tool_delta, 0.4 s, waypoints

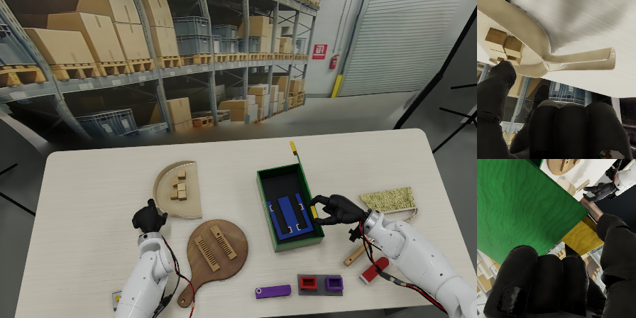R 219 1112 425, -97 13 -21, 21 0 -98, 38, tips 8 -111 206, 13 -161 199, -3 -123 128, 10 -123 116, 29 -121 107. L -305 1269 493, 35 69 63, -79 -15 60, 42, tips -12 118 223, -8 167 206, -14 122 126, 0 125 114, 14 123 106. Camera 1369, -1 87 49, 100 1 0

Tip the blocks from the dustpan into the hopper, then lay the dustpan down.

R500500500500500500462t500500500i500500500 L515523502497502485503t500500500i500500500
